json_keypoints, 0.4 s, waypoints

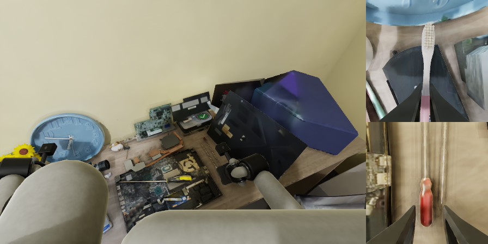R 429 -106 26, 40 16 -90, 39 -92 1, 31. L 392 523 71, 41 5 -91, 11 -99 -1, 10. Base. Camera 63 62 703, 70 0 -72, 0 -100 0
{"right": {"points": [381.3, -125.2, 134.6, 419.3, -82.6, 26.0, 439.2, -129.9, 26.5]}, "left": {"points": [342.6, 517.4, 179.7, 393.8, 508.7, 70.5, 390.7, 538.2, 70.7]}, "base": [0.0, 0.0, 0.000]}

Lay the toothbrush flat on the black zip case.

{"right": {"points": [381.6, -124.1, 124.8, 420.1, -82.7, 16.2, 439.0, -127.1, 16.7]}, "left": {"points": [343.2, 517.2, 167.5, 394.2, 513.3, 58.4, 392.1, 533.2, 58.6]}}
